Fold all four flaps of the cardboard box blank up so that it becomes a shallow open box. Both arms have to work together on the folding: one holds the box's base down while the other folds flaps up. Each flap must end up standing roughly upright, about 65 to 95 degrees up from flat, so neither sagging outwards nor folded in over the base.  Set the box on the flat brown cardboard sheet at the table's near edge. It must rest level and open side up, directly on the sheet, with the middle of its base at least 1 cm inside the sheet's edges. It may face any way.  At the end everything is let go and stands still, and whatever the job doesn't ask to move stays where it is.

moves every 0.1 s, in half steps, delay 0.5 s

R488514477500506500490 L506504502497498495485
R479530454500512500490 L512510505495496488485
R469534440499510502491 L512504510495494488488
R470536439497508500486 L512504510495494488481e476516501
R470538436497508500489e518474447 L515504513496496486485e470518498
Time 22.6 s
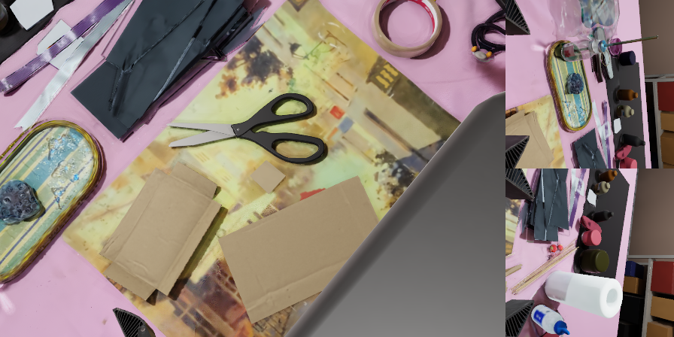C579 R528663353431560540551501586108e610647260 L449692242454556569583500556109e522622132

R472536440494506501492e526472462 L512504510493498489489
R476540438493504496487 L511502512495496488481
R472536440494504498490 L513504513496494486485
R469534440493504499492 L507504511496494489488e481522513
R472538440491502495487e514490499 L508504509496494489482e475524511
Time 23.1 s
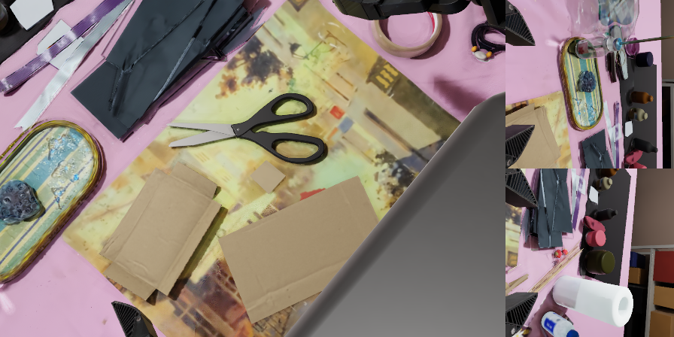C579 R523669343435559548560500580094e608646247 L452695242457565563580495560088e520625134

R470538436490500494489e517496511 L511506509493496489485
R475536443491498495492 L508504509493496489489
R472536443490498494487 L507502511495496488482
R472540440486498491489 L507504511495494488484e487530528
R468532445488498493492e490514518 L505502509496494489488e479526522
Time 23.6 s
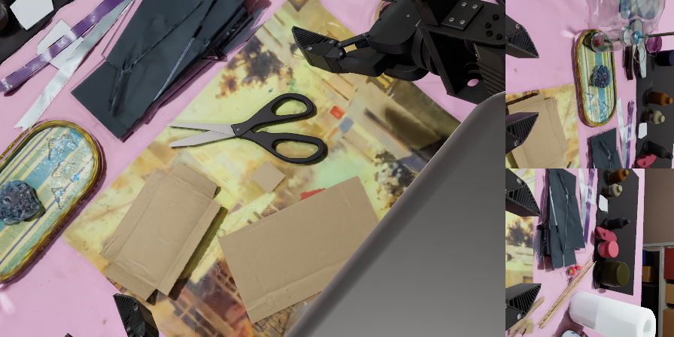C579 R517678330439563549564503577079e610641239 L456697244463573557576489563065e518631138

R470530446488496493487e491516526 L505508507493496489482
R472534446488492490489 L508508506492494488485
R473532448488492490492 L507504511496494489489e495526537
R470532446485492490488 L505506509496494489482e489524532
R467534443483490489490 L507512504492494488484
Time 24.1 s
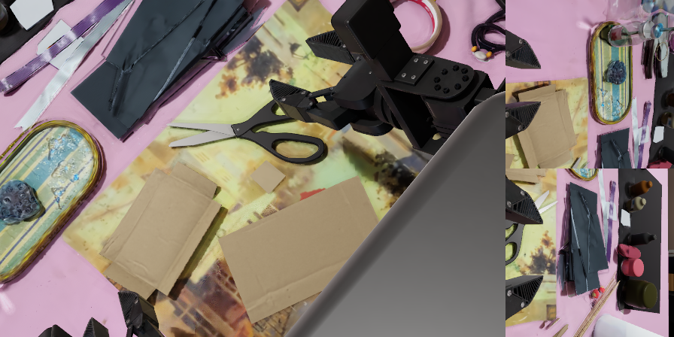C579 R511687315444571542564506576062e609642240 L460699246470581551572484567041e517638145

R469528450485492490493e458524525 L508508509495494488489
R472528453485490487500 L508506512496494486486e499526554
R476534454484488484500 L511510509492492485489e481524541
R479524475489492488500 L505510507493494489494
R481522476489492488500 L506510508496496489500
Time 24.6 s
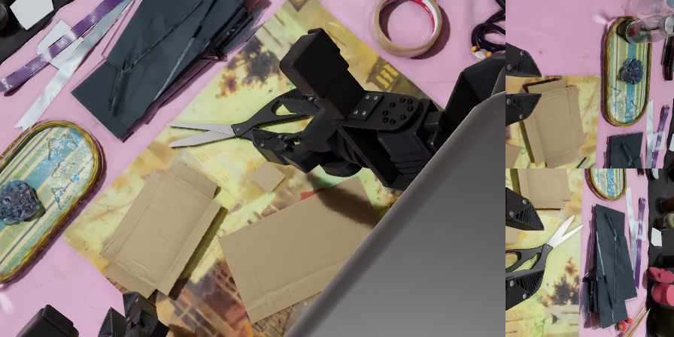C579 R505696302449581530560509579046e602647244 L463702246478587544567481571018e516644154

R483524470487490487500e472518568 L510508506495496488500
R485524472487486487500e472516568 L509508508495496488500e472510505
R492518491493492489500 L505506507496496492500e469504487
R489514485494494492500 L506506502497498495500
R490512481492494494500e484504526 L509506505497500495500
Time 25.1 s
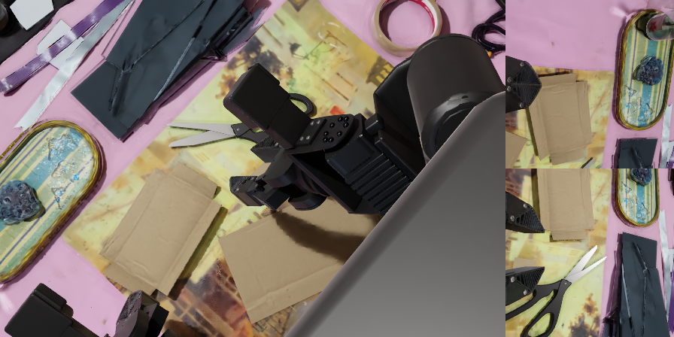C579 R499703289457589515555513582042e591653252 L467704248486591538561478576000e515650165

R490512484494494495500e491504532 L506504505497498495500e469500482
R493510489497494495500 L506502505498498496500e459498471
R495508491495496496500 L506504499498500496500
R493506489495496496500e502500535 L509504502498500496500
R495506491495496496500e507500548 L503504503498500496500e466496482
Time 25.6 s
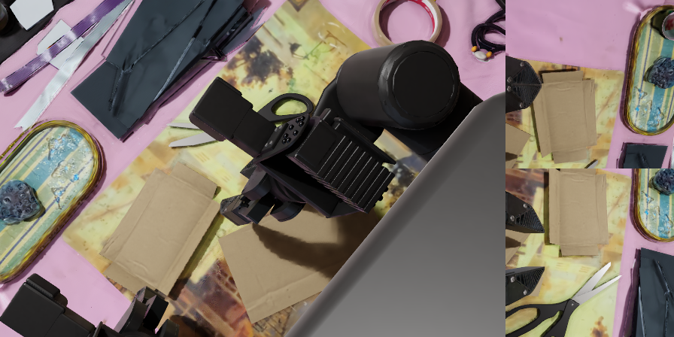C579 R496707283464593504550516585042e585655262 L469705249492594534557476579000e510651166

R498508493498494496500 L505502504498500496500e455494473
R498506493 L503504500
R499504494e504498524 L506502502
Re506498524 Le487498494
Le487498494
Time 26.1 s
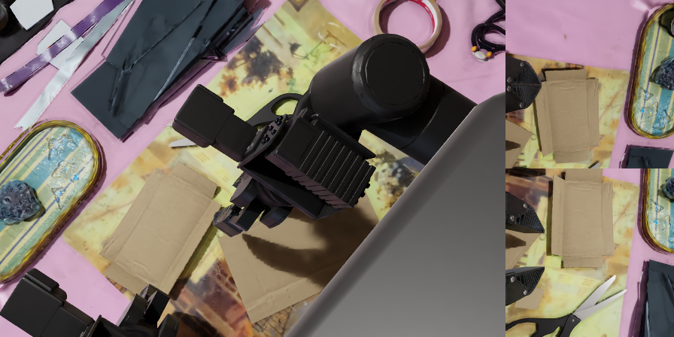C579 R494709280467595498548519586042e583656268 L470706250496595532554475580000e505651162

hold
hold
hold
hold
hold
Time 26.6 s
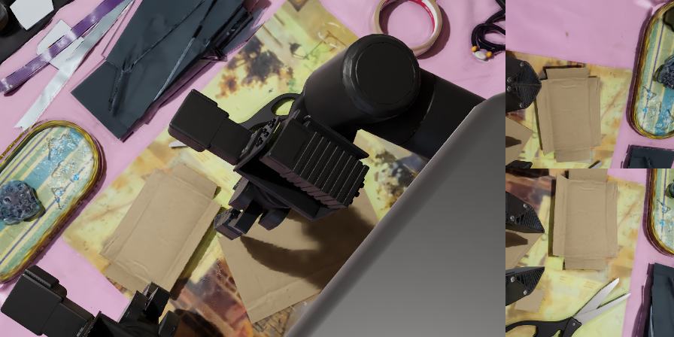C579 R494711279469595497547518587042e584656274 L470707250497595531554475581000e499650159

R502510501497500487500 L498512527492500494500
R506520502496502476500 L496526551485500487500
R502522504496502476500e479484603 L494526563487500487500e422520565
R505524509507500482500e492484584 L487528547489500488500e418506541
R504524511515498489500 L481532523486502491500
R503520497511500493500 L482530516488500493500
R503516500509500495500 L486524514491500495500e446494518
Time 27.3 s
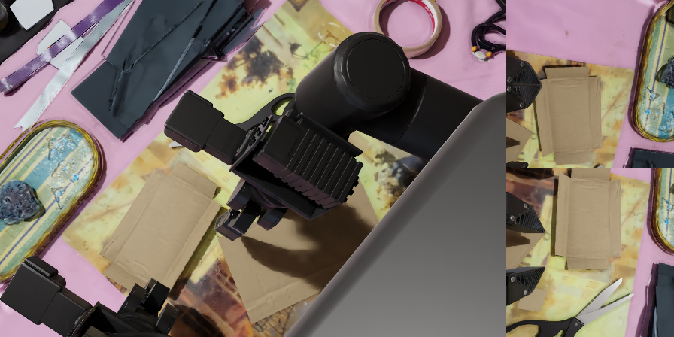C579 R494711278474597495548517586042e583656276 L470709252500596527553477582000e496651162

R503510500505500497500e498492527 L491514508494500498500e449488502
R503512503e502490535 L493514502
R503514505 L499514502
R502514501 L496516499e471490491
R502512501 L497512500e463486488
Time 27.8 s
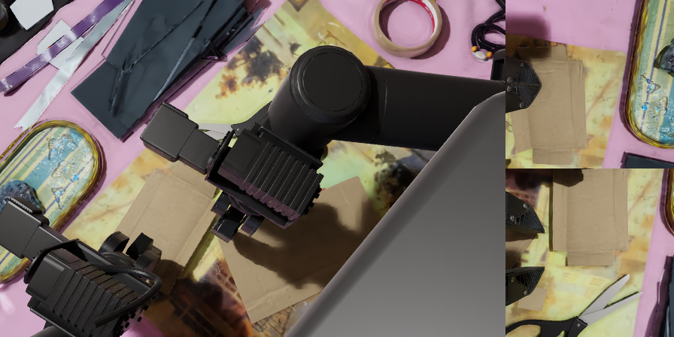C579 R495716279485599500551507586042e579653289 L467715262509598518551480584000e481654174

R502510501e498490527 L495512496
R500512503e496488533 L501512498
R502508507 L500510497
R499504504 L500508497e475488492
R496504505 L500508497e469486490
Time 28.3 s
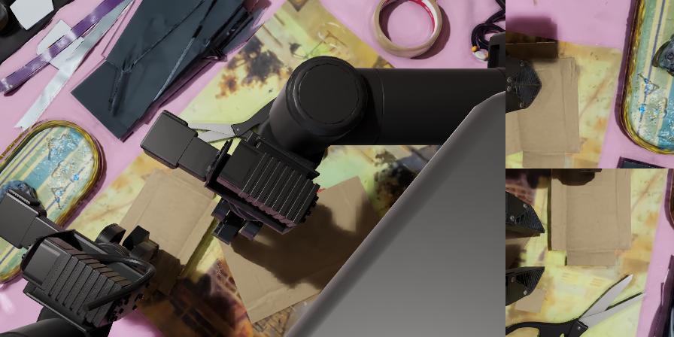C579 R495719279486599502551505586042e579652293 L466719263509598516550481584000e473652174

R497504503e496494515 L498504496
Re497494513 L498504496
L498504496
L498504496
L498504496
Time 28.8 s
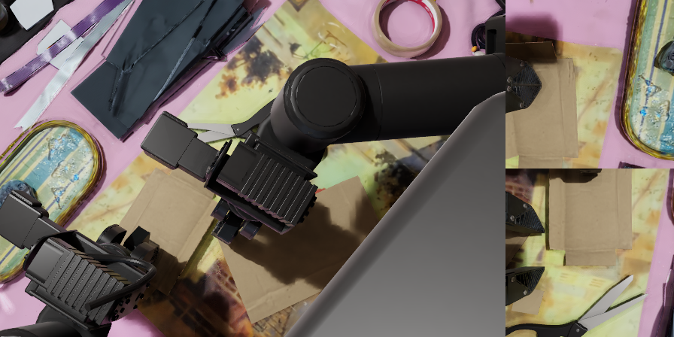C579 R495721279486599502551505586042e579651297 L466721263510598516551481584000e469650173

L498504496
L498502496
L498502496
L500502497
L500502497
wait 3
R496500505 L498502499
R492500506 L498502499
R488494508 L500502497
R485488508 L500502497e480490493
R485490511e484488526 L500502497e475488492
R484492513e483486530 L498502496
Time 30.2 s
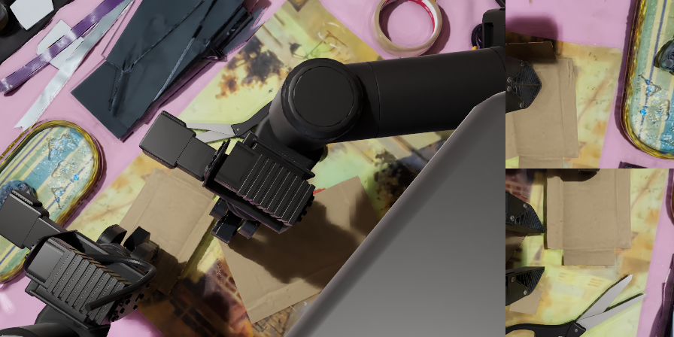C579 R494721279486599502551505586042e578650299 L466721263510598516551481584000e467649172

R487496513
R491498508
R499488502
R503476497e500488521 Le480488496
R488474505493500496500e478478536 Le475486495
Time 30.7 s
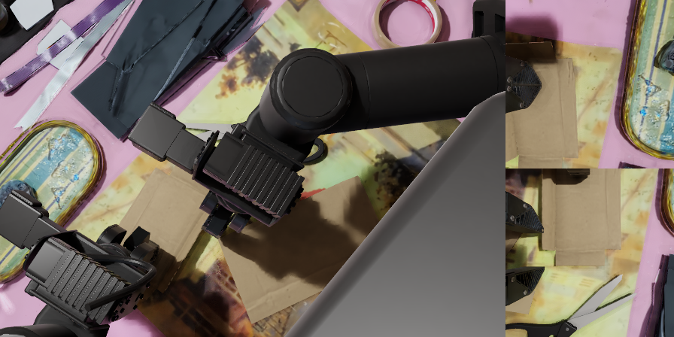C579 R491719281486599502551506586042e576649301 L466721263510598516551481584000e464648172

R473478519488498493500 L500502497
R456490537491500489500
R448500537493502486500
R456520528496502492500e436468527
R469534516e459472523 Le481490497
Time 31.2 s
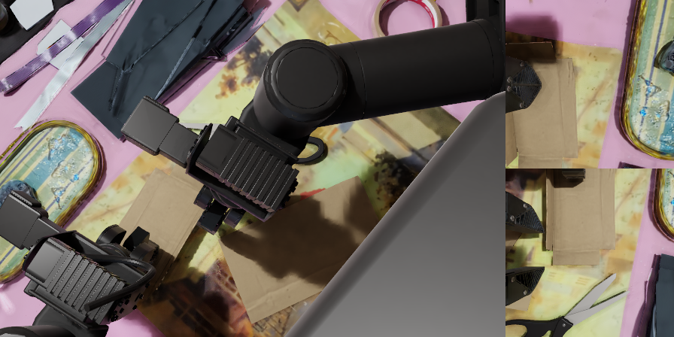C579 R490716281487599500551507586042e573646305 L466721263510598516551481584000e462647171

R491534511 L500502497e478488498
R495526503 L500502497
R492514491
R490504487
R492496485e488488511
